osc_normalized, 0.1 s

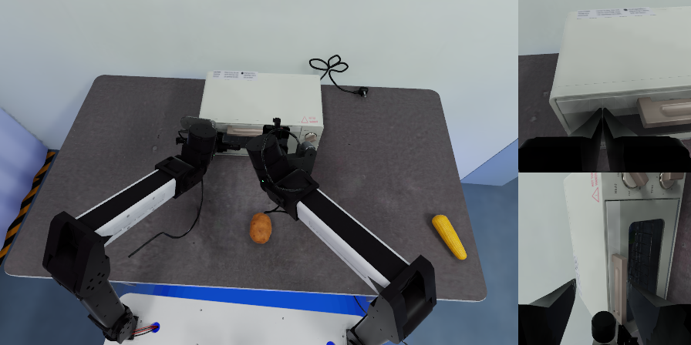R 447 -56 248, 89 2 -45, -45 7 -89, 52. L 506 108 179, 88 -7 -48, -9 -100 -1, 2. Camera 18 -46 865, 47 3 -88, 6 -100 0

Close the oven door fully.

[0.000, 0.000, 0.000, 0.000, 0.000, 0.000, -0.18, -0.035, 0.000, 0.010, 0.000, 0.000, 0.000, 0.96]
